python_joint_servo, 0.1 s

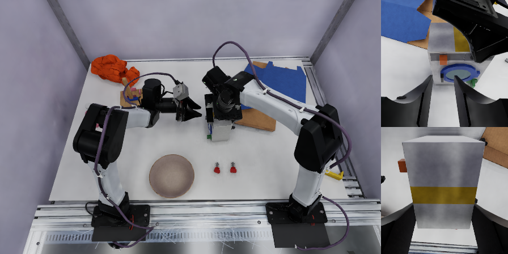R joints 40 108 94 -60 12 33, 314 -61 124, 34 3 -94, 9 -100 0, 70. L joints -19 109 55 32 66 20, 360 24 126, 7 -99 -13, -100 -8 0, 30. Camera -137 47 855, 50 1 -86, -1 -100 -2
right.servo_j([0.690, 1.891, 1.641, -1.048, 0.204, 0.577])
right.gripper.move(0.070)
left.servo_j([-0.323, 1.909, 0.966, 0.566, 1.150, 0.341])
left.gripper.move(0.030)

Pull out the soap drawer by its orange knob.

right.servo_j([0.691, 1.900, 1.646, -1.047, 0.205, 0.578])
right.gripper.move(0.028)
left.servo_j([-0.329, 1.909, 0.967, 0.568, 1.139, 0.337])
